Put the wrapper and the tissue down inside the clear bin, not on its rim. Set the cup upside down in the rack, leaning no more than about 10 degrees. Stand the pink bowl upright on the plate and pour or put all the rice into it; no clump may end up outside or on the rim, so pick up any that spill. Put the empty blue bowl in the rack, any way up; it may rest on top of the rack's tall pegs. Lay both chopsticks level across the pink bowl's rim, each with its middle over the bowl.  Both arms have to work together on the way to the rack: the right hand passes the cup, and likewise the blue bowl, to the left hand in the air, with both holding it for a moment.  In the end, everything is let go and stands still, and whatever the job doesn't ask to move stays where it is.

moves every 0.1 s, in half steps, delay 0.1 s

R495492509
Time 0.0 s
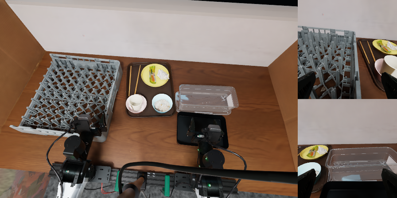C562 R560661307512507599599501488092 L436668320511516598599493490091

R488484519498500499500
R471488548489498501500
R463484570482500503500
R453488595474502505493
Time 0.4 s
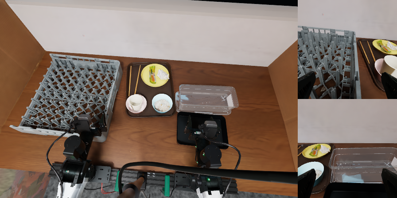C562 R555662314507513599600499493092 L436668320511516598599493490091

R449494610469504506493
R442504619465504504492
R437508621465504506495
R430504625467500507494
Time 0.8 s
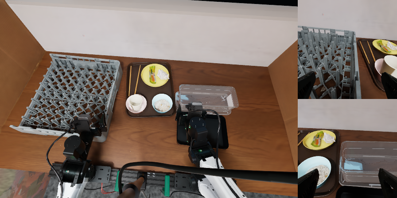C562 R546667330506536593600497494082 L436668320511516598599493490091

R423498627470496510500
R414496629471494512493
R408498629468492516495
R404500628468492516494
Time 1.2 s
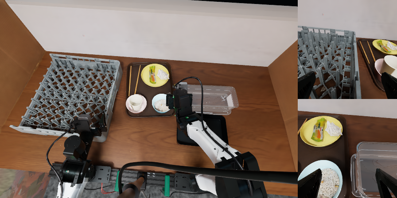C562 R534674352505562578600496497073 L436668320511516598599493490091

R403500630468492516500
R405508626471492514494
R406518622471494514495
R412530610471494514494
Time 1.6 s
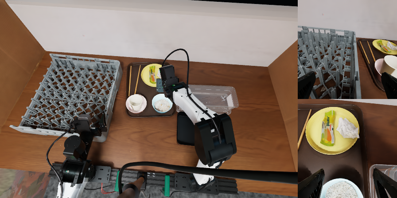C562 R523678369501578563600498501066 L436668320511516598599493490091

R416536602473494513500
R428540587482496511500
R438542578490496512500
R455534554497498510500
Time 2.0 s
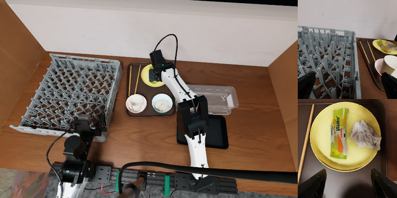C562 R514686384498588548600501503062 L436668320511516598599493490091

R466526538500498506500
R484522518502502501500
R497522510502506494500
R498518506502504494500
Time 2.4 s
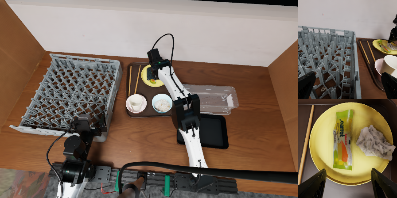C562 R511691389497588546600502503062 L436668320511516598599493490091

R497520503
R493520502
R491520502
R491520502
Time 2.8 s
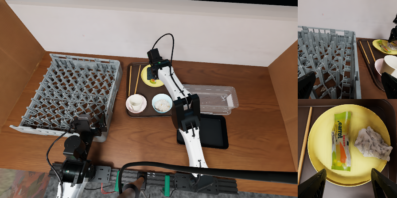C562 R512691390499588547600501502062 L436668320511516598599493490091

R491520502
R491520502
R491520502
R491520502
R491520502
R491520502
R491516502
R493510502
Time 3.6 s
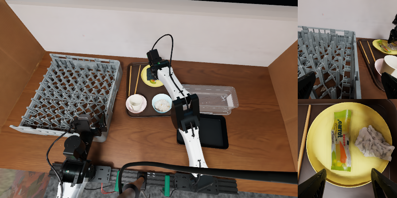C562 R511692389499588547600500502062 L436668320511516598599493490091

R493508502
R493508502
R493508502
R493508502
R493508502
R496508501
R497504503
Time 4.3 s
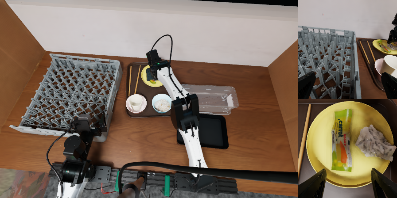C562 R511692389499588547600500502062 L436668320511516598599493490091

R498504501
R498504501
R498504501
R498504501
R498504501
R493504510504502501500
R488502519508502502500
R481514530510504503500
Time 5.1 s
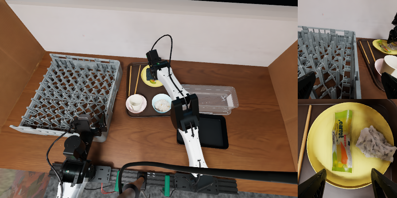C562 R511693390499588548600500502062 L436668320511516598599493490091

R477522537512504503500
R478532533512504503500
R484538525508502500500
R492546512502502499500
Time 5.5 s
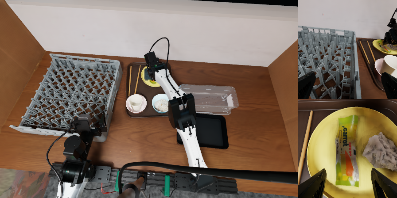C562 R507698396498585553600502501062 L436668320511516598599493490091

R499562502497502497500
R501572496492502498500
R503576490490500497500
R502560492492500498500
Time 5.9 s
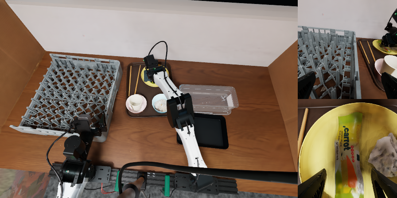C562 R507705397499585553600501500062 L436668320511516598599493490091

R501540496
R501528496
R500528494
R500530492496500499495
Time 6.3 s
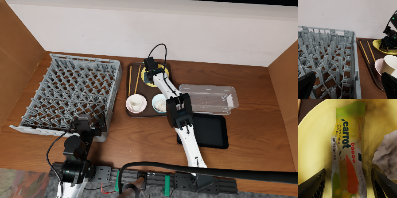C562 R507708397499585552600501500062 L436668320511516598599493490091

R501530490494500498495
R504530487492500498493
R504530487492502498493
R504528487492502498493
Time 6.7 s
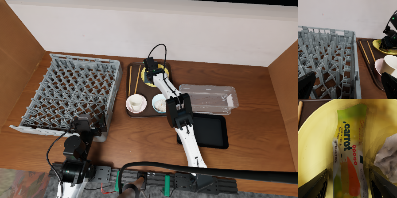C562 R507708397498585553600502500052 L436668320511516598599493490091

R504528487493500496493
R506528487493500496493
R506528487493500496493
R506528487493500496493
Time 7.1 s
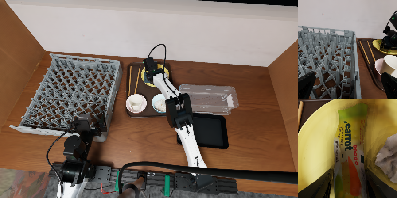C562 R506708397498585553600502500043 L436668320511516598599493490091

R506528487493500496493
R508528488493500496493
R508528488493500496493
R508528488493500496493
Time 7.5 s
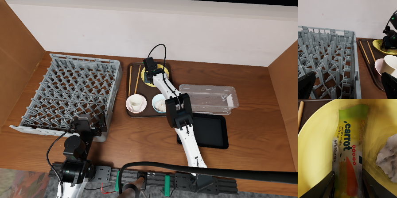C562 R506708397498585553600502500033 L436668320511516598599493490091

R508528488493500496493
R510528488493500496495
R508528488493500496495
R509504484493500496506
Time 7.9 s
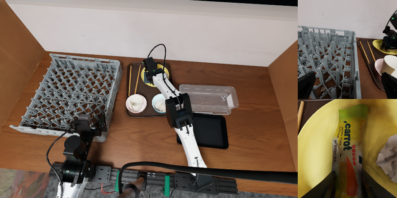C562 R506708397498585553600502500032 L436668320511516598599493490091

R510480480493500496500
R512432472496500499500
R514386467500500500500
R526356462505494504500
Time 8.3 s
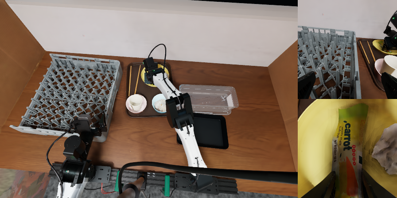C562 R508708393501587548600499500032 L436668320511516598599493490091

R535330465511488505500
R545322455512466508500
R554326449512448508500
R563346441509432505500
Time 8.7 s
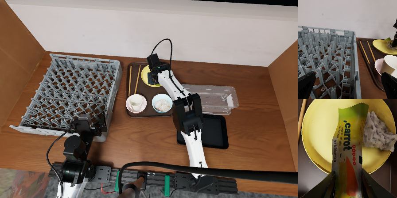C562 R514692383498589545600498508032 L436668320511516598599493490091

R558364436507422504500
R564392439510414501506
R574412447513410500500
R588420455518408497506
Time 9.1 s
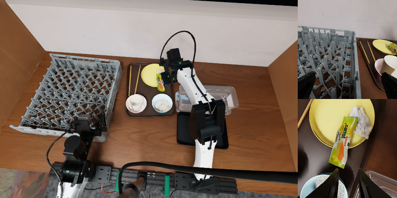C562 R528679372485591538592499539025 L436668320511516598599493490091

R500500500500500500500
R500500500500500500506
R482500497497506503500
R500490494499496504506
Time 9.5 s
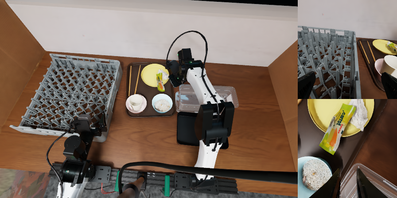C562 R534680368482593532586499552020 L436668320511516598599493490091

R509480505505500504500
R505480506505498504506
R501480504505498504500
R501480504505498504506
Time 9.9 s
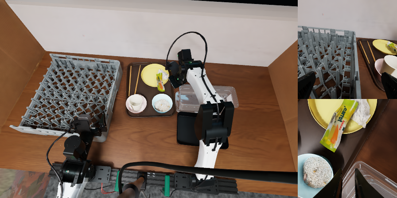C562 R535680368482593532586499551016 L436668320511516598599493490091

R503480505505498504500
R501480504505498504506
R501480504505498504500
R503480505505498504506
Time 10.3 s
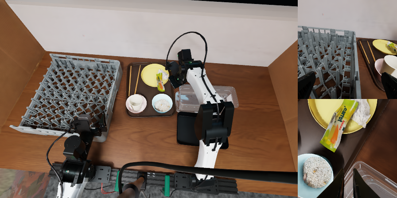C562 R535680368482593532586498551011 L436668320511516598599493490091

R501480504505498504500
R501480504505498504506
R501480504505498504500
R501480504505498504506
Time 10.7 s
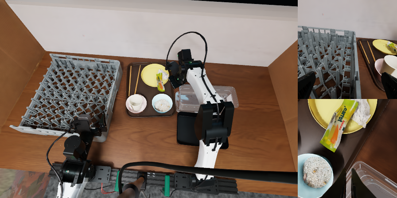C562 R535680368482593532586498551006 L436668320511516598599493490091

R503480505505498504500
R501480504505500504506
R501482504505500504500
R499482504505500506506
